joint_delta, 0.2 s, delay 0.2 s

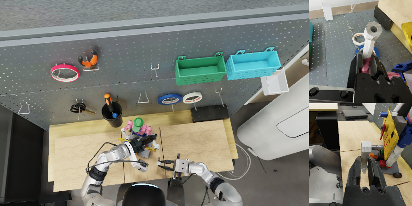R joints -31 -57 68 6 44 -33 38, 199 -34 198, 8 96 -25, 100 -8 4, 12. L joints -25 33 -11 -19 56 -37 -38, 297 7 285, 55 -78 -29, 8 40 -91, 15. Camera 75 -10 1257, 36 2 -93, 8 -100 1

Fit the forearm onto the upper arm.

R585667455560562342462488 L500500500500500500500485
